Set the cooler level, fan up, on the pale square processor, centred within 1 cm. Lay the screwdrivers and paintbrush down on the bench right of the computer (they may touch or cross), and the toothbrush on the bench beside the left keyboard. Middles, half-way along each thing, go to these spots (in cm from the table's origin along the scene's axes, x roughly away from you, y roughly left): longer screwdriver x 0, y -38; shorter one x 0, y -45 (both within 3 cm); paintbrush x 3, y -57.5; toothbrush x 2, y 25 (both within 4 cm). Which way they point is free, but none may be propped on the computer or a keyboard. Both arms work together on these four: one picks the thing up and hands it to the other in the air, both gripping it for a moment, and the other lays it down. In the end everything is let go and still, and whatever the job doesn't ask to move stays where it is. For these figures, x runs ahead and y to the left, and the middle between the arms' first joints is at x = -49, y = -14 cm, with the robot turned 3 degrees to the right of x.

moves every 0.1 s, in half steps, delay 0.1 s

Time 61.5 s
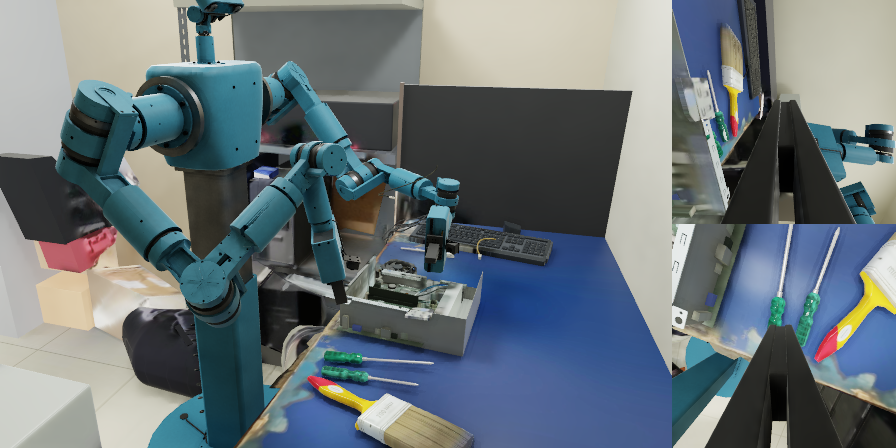C520 R504633487523597501504500400000e448601440 L553623516470504405500400496000e527606645

R502474510498492494500e510504516 Le508494505
R501480508499494496500e509508520 Le508492505
R502482512501494496500
R503482508501494496500
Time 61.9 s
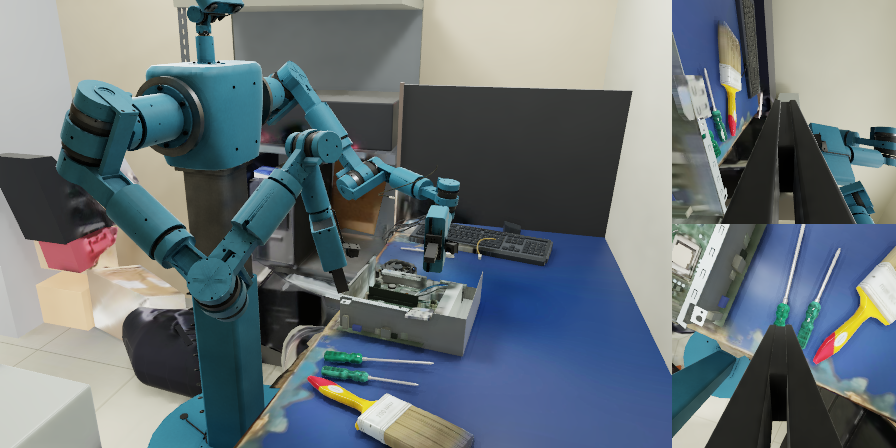C520 R504628489526596502510499400000e450601442 L552622516470503405500400497000e528605646

R503482508501494496500
R502484506499494496500
R502486506499494496500e506508517
R502486506e506512521
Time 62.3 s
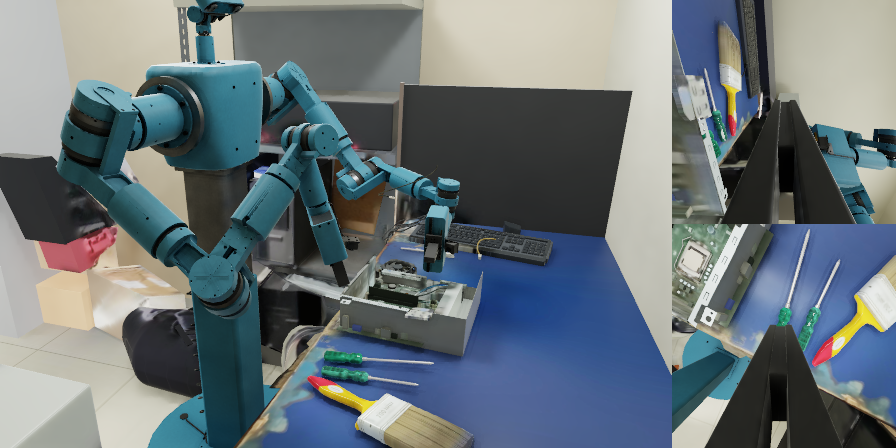C520 R504624490529596502514498401000e451600442 L552622516470503405500400497000e528605646

R499490509502496499500
R500490506501496497500
R501490504
R501492504499496498500
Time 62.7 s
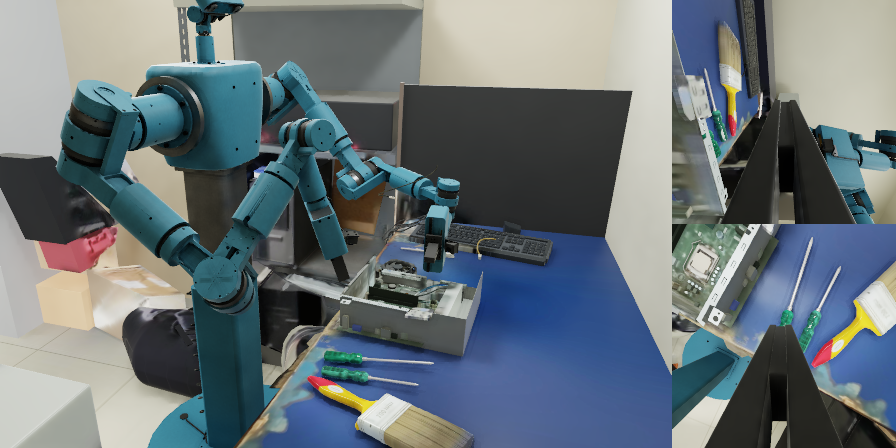C520 R504622491530595503516498401000e452601445 L552622516470503405500400497000e528605646

R501492504e504510516
R501494502e505512519
R500494506501498497500
R501494504
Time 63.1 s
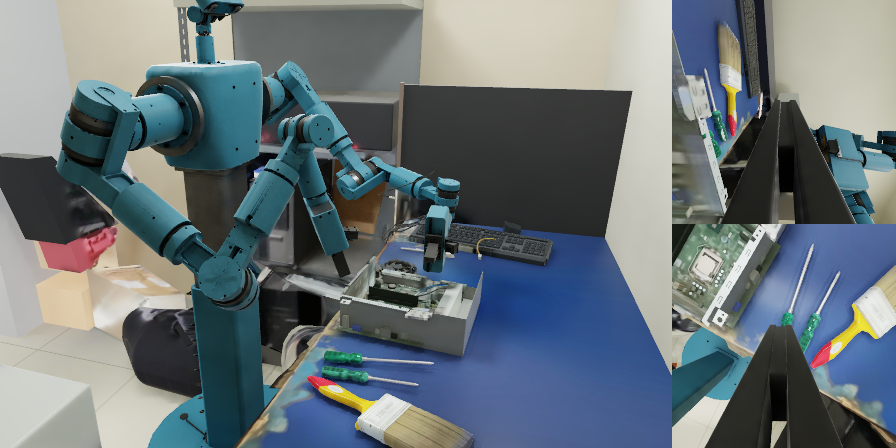C520 R505620492531595504518498402000e453602447 L552622516470503405500400497000e528605646

R501496502
R501496502500498500500
R501496502e504508516
R501494502499498498500e502512518
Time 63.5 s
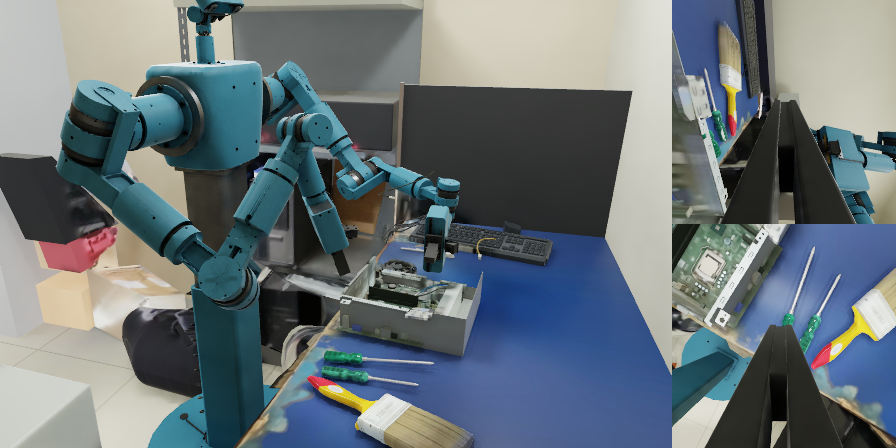C520 R505619492532595504519498402000e454602447 L552622516470503405500400497000e528605646

R499496504
R499496503 Le508494505
R501496502500498500500 Le508492505
R501496502
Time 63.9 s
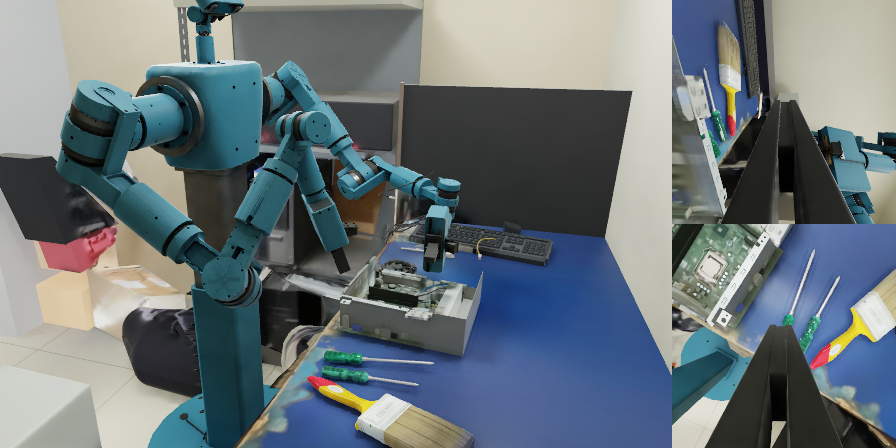C520 R505618493533594504520497402000e454603450 L552622516470503405500400497000e529605646

R501496502499498498500e503508514
R501494504e502510516
R499496504
hold
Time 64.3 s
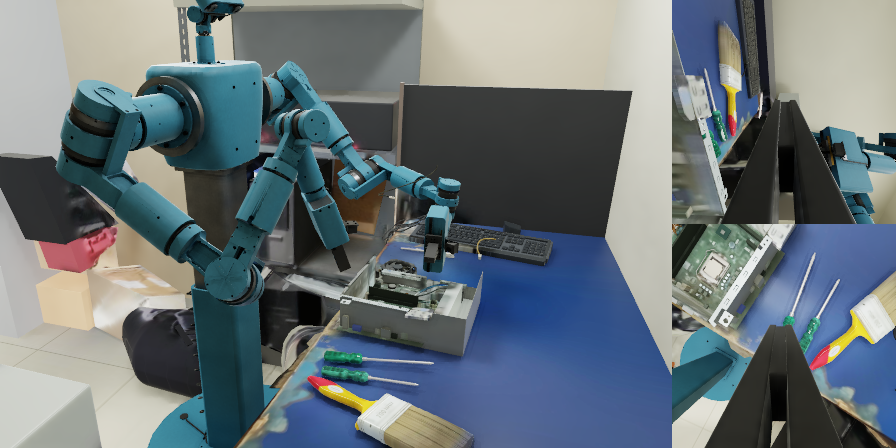C520 R505617493533594504521497402000e455603451 L552622516470503405500400497000e529604646

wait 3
L499500503501500497500e501498502
L499502509500504489500e501500504
L498504518496508478500e501500502
L500506523495510468500e499500504
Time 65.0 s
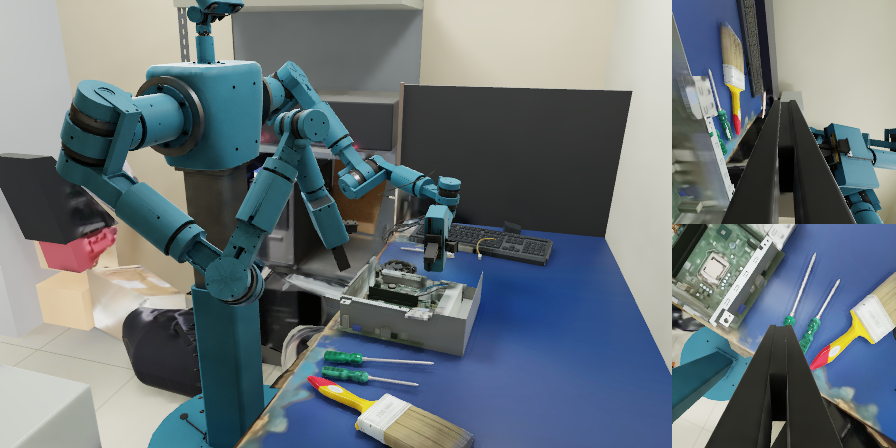C520 R505617493533594504521497402000e455603452 L552623518468505405494400497000e529604647

L499510532494512460500e500502506
L500514540492514454500e499504509
L501522549492518448500e499504509
L503528556492520443500e499502509
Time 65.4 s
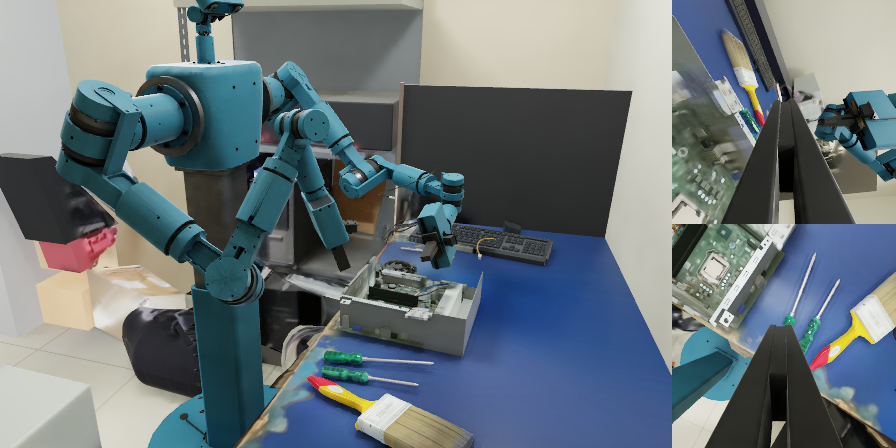C520 R505617493533594504521497402000e455603452 L551625525461512409462408505000e529604648

L506532564492522441500e500504511
L509538571493524441500e500504511
L509544578494526443500e498504511
L511546583495528444500e499504509
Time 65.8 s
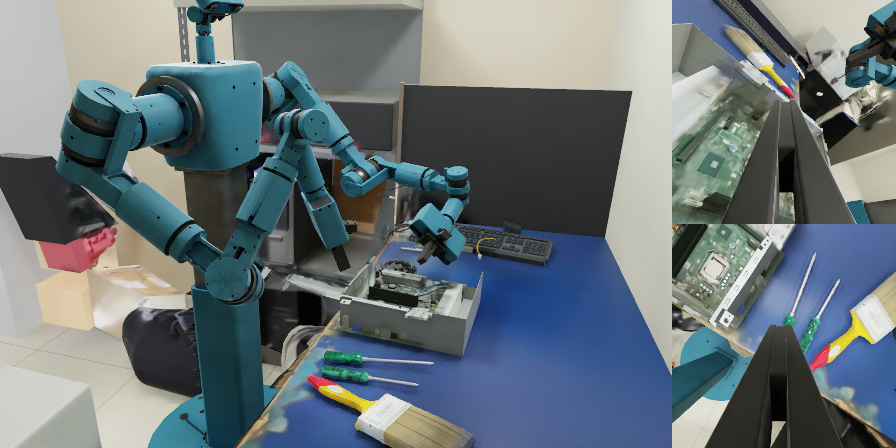C520 R505617493533594504521497402000e455603452 L552633540453526416427434520000e529605650

L514546586496530446500e499504509
L515546588497530450500e498504507
L514542591497528456500e497506510
L511538590497528463500e497506510
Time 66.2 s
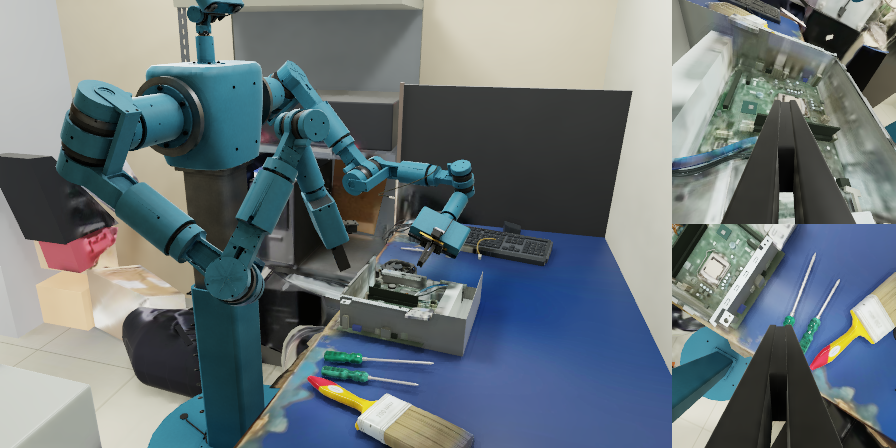C520 R505617493533594504521497402000e455603452 L554643559448544426415468541000e529606652

L509536584499526468500e498502505
L508530576501524474500e499502504
L507524566501522478500e499500504
L503520554498518484500e499502504
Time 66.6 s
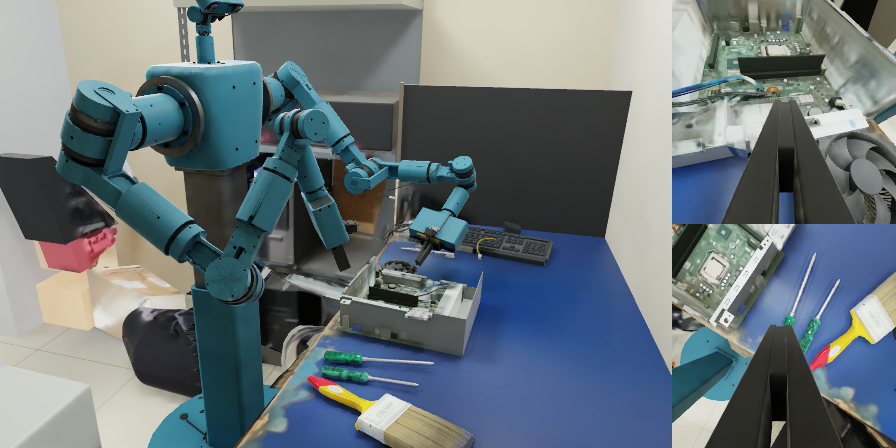C520 R505617493533594504521497402000e455603452 L555651576446555437419488558000e528607653

L502512540500512489500e497502503
L502508523501506496500e498502501
L501502508e500500500
hold
